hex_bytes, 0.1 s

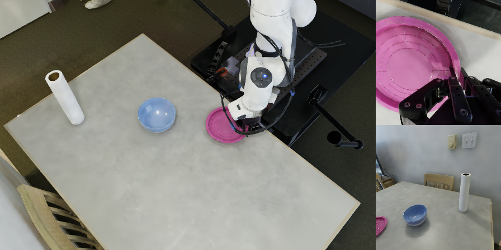R 232 1165 672, 2 100 -1, 88 -2 -48, 11. Camera 1189, 0 86 52, 100 0 0

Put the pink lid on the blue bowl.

7C37837107F7802801FFC
